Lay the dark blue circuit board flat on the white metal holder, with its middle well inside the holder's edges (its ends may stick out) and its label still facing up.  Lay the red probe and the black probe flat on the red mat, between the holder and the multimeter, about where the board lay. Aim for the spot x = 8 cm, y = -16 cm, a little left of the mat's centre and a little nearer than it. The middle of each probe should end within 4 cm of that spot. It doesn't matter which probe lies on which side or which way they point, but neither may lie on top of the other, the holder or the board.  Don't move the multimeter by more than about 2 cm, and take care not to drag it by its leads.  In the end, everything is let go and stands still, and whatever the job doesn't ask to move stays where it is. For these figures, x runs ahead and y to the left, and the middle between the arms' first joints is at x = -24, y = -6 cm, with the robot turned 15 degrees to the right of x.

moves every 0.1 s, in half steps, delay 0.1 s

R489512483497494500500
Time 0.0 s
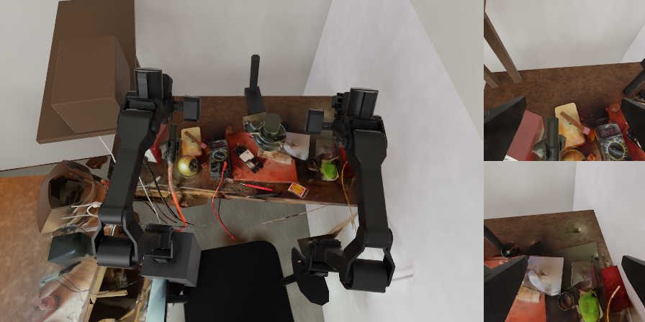C562 R572669376508566575599500489087 L458664388507563577600500490087

R477524464497486500500
R460538442494478499500
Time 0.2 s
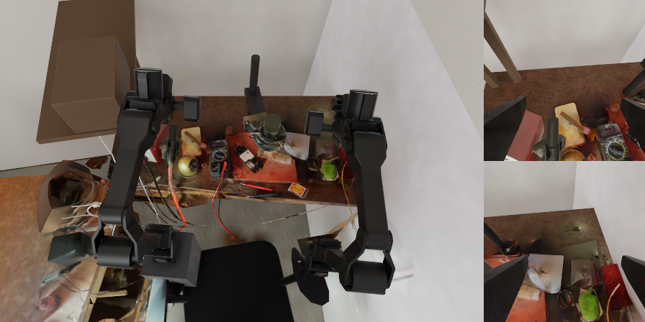C562 R571670374507567574600500491086 L458664388507563577600500490086

R448548426494470499500
R439556421492468499500
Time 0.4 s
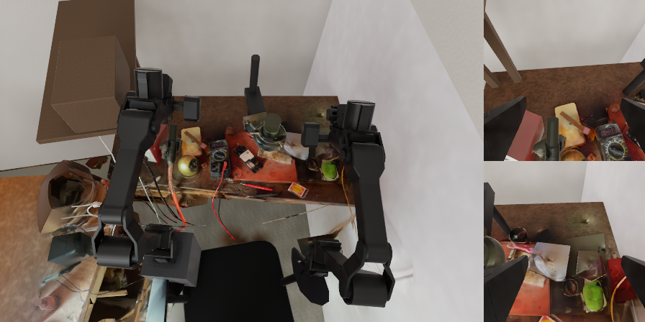C562 R567674368500568573600500500086 L458664388507563577600500490086

R436560421492468499500
R427562435494468499500
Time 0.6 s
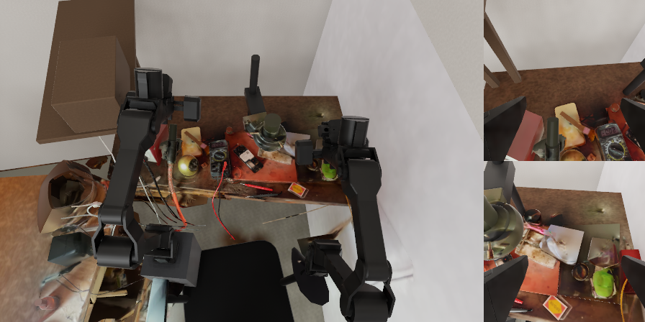C562 R561680359492570571599500511086 L458664388507563577600500490086

R423568446497466500500
R417572455497468500500
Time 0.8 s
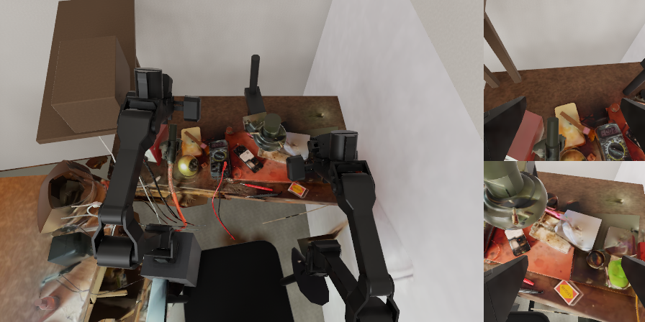C562 R553686353485571568597500522086 L458664388507563577600500490086

R415572462500468500500
R421566467500472500500
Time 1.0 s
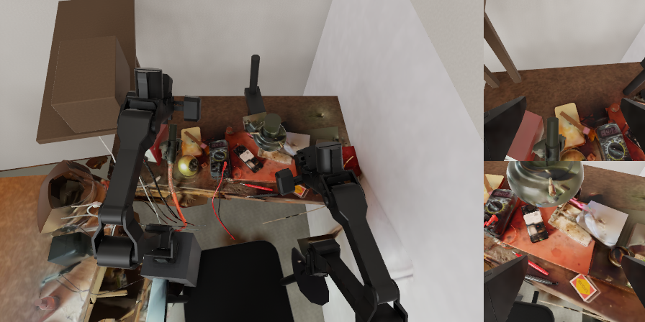C562 R545694348477572565594500534086 L458664388507563577600500490086

R430560471500476500500
R444546477500480500500
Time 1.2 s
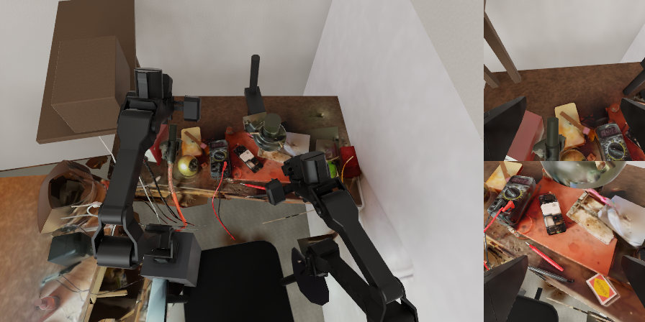C562 R537700345471572563590499543086 L458664388507563577600500490086

R458538482499486498500
R480516490500492500500
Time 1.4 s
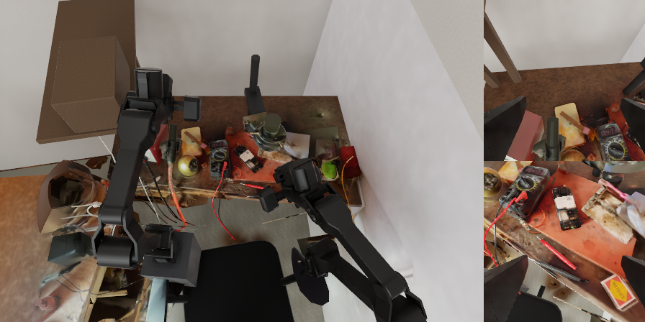C562 R532705343467572561588499548086 L458664388507563577600500490086

R492506496
hold
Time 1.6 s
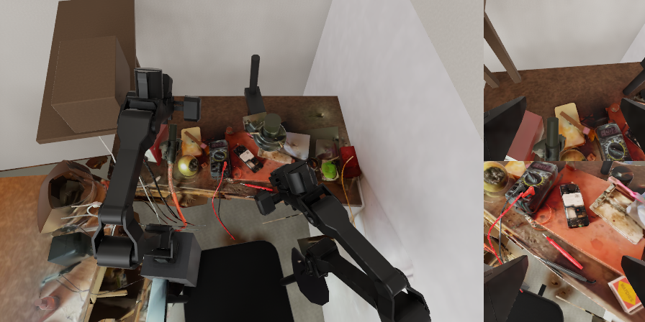C562 R531706342466572561587499550086 L458664388507563577600500490086

hold
hold
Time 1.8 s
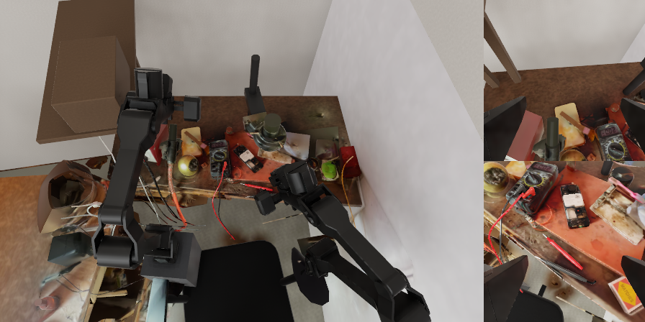C562 R530706342466572560586499550086 L458664388507563577600500490086

hold
R497520515505496504495
R493538533512494509495
